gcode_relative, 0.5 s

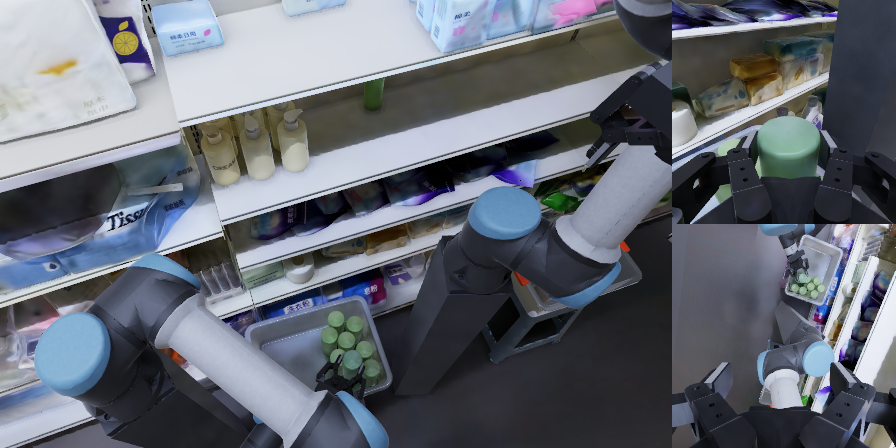R -196 -268 602, 10 -2 -99, 96 27 9, 85. L -30 -85 -356, 67 -67 -31, -71 -70 0, 51. Camera -327 66 939, 49 -17 -85, -34 -94 0

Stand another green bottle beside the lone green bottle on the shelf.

T2 G91 G1 X0.5 Y-0.3 Z12.1 A0.0 B0.3 C-0.6 S11.3
